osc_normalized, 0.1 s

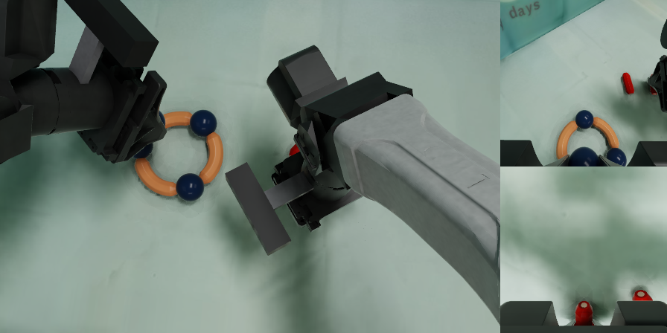R 263 -120 14, -1 0 -100, 83 56 -1, 14. L 282 117 97, 43 -56 -71, -70 -70 13, 30. Camera 85 -15 649, 28 3 -96, 9 -100 0

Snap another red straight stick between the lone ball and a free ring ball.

[-0.013, -0.002, 0.058, -0.001, 0.014, -0.001, 1.00, 0.000, 0.000, 0.000, 0.000, 0.000, 0.000, 1.00]
